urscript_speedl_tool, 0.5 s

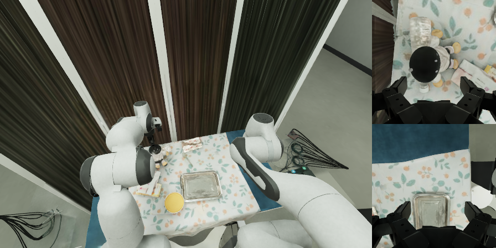R 265 785 437, -1 100 -1, 8 0 -100, 85. L -253 920 664, 3 99 -10, 37 -10 -92, 85. Camera 1092, -2 74 67, 100 3 0

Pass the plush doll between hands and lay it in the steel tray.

speedl(in_tool([0.000, 0.000, 0.000, 0.00, 0.00, 0.00]), a=5) # right
rq_move(0) # right
speedl(in_tool([0.001, -0.002, 0.002, 0.00, 0.00, 0.00]), a=5) # left
rq_move(0) # left
